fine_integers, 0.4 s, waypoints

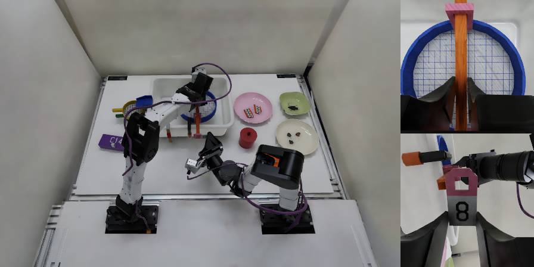R 268 1 160, 85 52 8, -2 -11 99, 36. L 486 43 138, 76 1 -65, 2 -100 1, 14. Camera -201 36 959, 52 0 -85, -1 -100 0
26843,104,15963,9286,15142,17062,3560,48581,4345,13846,-28514,-259,-13160,1391

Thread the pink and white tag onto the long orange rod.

26798,41,13892,9216,16168,16098,0,48572,4284,13817,-28514,-132,-13125,48
